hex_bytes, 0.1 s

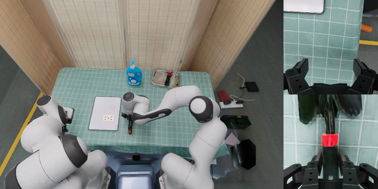R -58 1157 498, 0 100 0, 100 0 -1, 27. L -472 1029 394, 0 100 -1, 1 -1 -100, 72. Camera 1189, 2 85 53, 100 -2 0

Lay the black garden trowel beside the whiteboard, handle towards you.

800800800800800800FF6800800800800800800270
